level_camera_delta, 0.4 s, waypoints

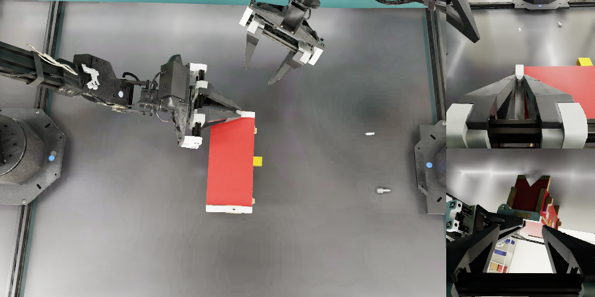R 63 678 327, -45 71 -54, 88 26 -40, 49. L 10 704 252, 97 25 -5, -5 0 -100, 7. Camera 812, -1 97 25, 100 1 0

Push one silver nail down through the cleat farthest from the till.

R500500500500500500501 L500501500500500498493
